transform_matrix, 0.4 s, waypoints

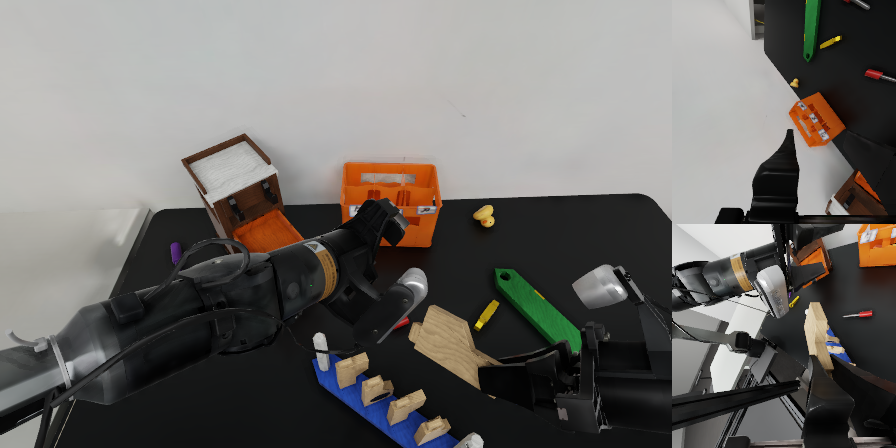R 133 -94 289, 26 78 -57, 45 -62 -65, 13. L 299 -7 279, 65 -56 -52, -18 55 -82, 63. Camera 27 36 628, 65 3 -76, -1 -100 -4
right matrix: 0.855 0.445 0.264 0.133 0.081 -0.619 0.781 -0.094 0.511 -0.647 -0.566 0.289; gripper: 0.013
left matrix: -0.739 -0.177 0.650 0.299 -0.622 0.549 -0.558 -0.007 -0.259 -0.817 -0.516 0.279; gripper: 0.063

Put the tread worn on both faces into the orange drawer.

right matrix: 0.965 -0.036 0.259 0.149 -0.206 -0.716 0.667 -0.119 0.161 -0.697 -0.699 0.256; gripper: 0.007
left matrix: -0.751 -0.356 0.556 0.258 -0.541 0.815 -0.208 -0.011 -0.379 -0.457 -0.805 0.202
